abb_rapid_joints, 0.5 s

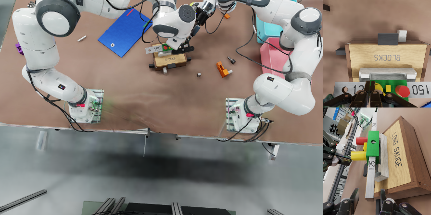R joints 150 -82 -106 -94 -18 101 -39, 409 -122 127, -75 48 -46, 59 16 -79, 37. L joints -24 32 -46 -102 41 122 77, 329 -50 166, 20 3 -98, -25 97 -3, 1. Camera -246 9 1035, 22 1 -98, 6 -100 0
T_ROB_R: MoveAbsJ [150.1,-82.3,-106.1,-94.2,-18.3,100.8,-38.8], vmax, fine, tool0;
T_ROB_R: g_MoveTo 37.0;
T_ROB_L: MoveAbsJ [-23.6,31.5,-46.1,-102.1,41.1,122.1,76.6], vmax, fine, tool0;
T_ROB_L: g_MoveTo 1.2;

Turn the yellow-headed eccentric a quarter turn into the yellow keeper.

T_ROB_R: MoveAbsJ [149.6,-81.7,-107.1,-98.5,-18.4,105.6,-38.2], vmax, fine, tool0;
T_ROB_R: g_MoveTo 36.0;
T_ROB_L: MoveAbsJ [-22.1,31.8,-46.6,-103.8,40.0,122.3,78.7], vmax, fine, tool0;
T_ROB_L: g_MoveTo 1.6;
